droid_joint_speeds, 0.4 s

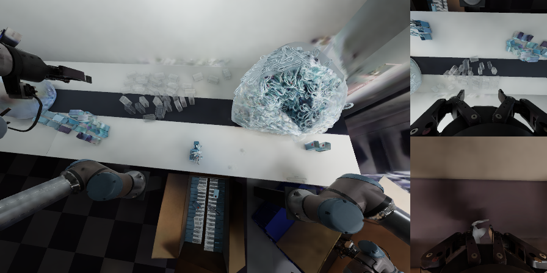R joints 311 -25 117 -171 -91 -5, -239 -853 341, 12 12 -99, 73 -69 0, 42. L joints 73 -125 111 -103 -82 -16, 379 534 1087, 48 -1 -88, -1 100 -2, 88. Camera 82 12 1432, 31 8 -95, 10 -99 -5

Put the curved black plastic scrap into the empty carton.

[0.00, 0.03, -0.01, -0.02, 0.00, 0.00, 0.98, 0.00, 0.00, 0.00, 0.00, 0.00, 0.00, 0.00]
